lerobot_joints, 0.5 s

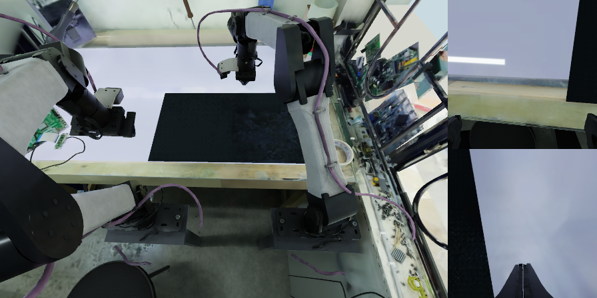R joints 21 145 128 -64 5 -70, 496 -44 34, 18 -2 -98, 98 2 18, 0. L joints 24 66 48 -58 -2 22, 199 317 120, 20 12 -97, 5 -99 -11, 89. Camera -82 -2 549, 48 4 -87, 4 -100 -2
{"right_j1.pos": 21.2, "right_j2.pos": 144.7, "right_j3.pos": 127.7, "right_j4.pos": -63.7, "right_j5.pos": 4.9, "right_j6.pos": -70.0, "right_grip.pos": 0, "left_j1.pos": 24.0, "left_j2.pos": 66.4, "left_j3.pos": 47.8, "left_j4.pos": -58.1, "left_j5.pos": -1.9, "left_j6.pos": 22.0, "left_grip.pos": 99}

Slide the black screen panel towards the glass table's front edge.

{"right_j1.pos": 21.2, "right_j2.pos": 144.6, "right_j3.pos": 122.9, "right_j4.pos": -60.3, "right_j5.pos": 4.9, "right_j6.pos": -70.0, "right_grip.pos": 0, "left_j1.pos": 23.9, "left_j2.pos": 65.4, "left_j3.pos": 48.6, "left_j4.pos": -57.5, "left_j5.pos": -2.5, "left_j6.pos": 22.1, "left_grip.pos": 100}
